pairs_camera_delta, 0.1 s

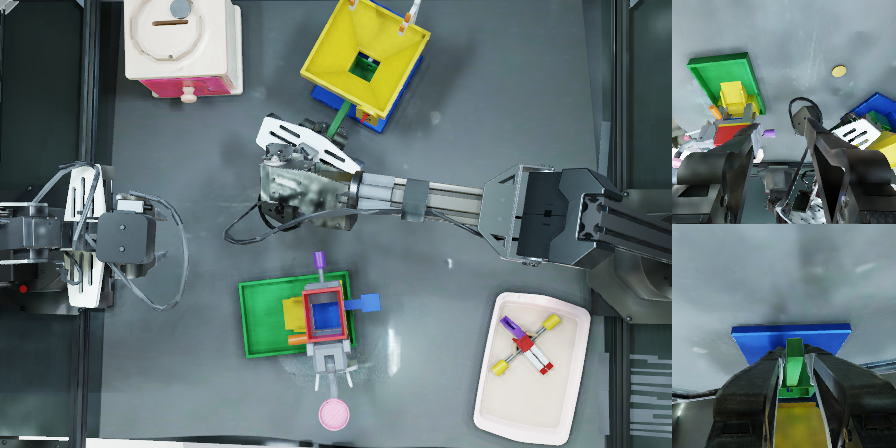R -6 -143 826, 28 -39 88, -87 -50 6, 12. L -219 15 660, 51 3 86, 1 -100 4, 36. Camera 876, -3 -5 -100

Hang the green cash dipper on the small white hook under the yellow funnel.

R: position x=-1 y=+1 z=-6 rotation rx=+0.0 ry=-0.5 rz=-0.3 grip=-12 | L: position x=+0 y=+0 z=+0 rotation rx=+0.1 ry=+0.0 rz=+0.1 grip=+1
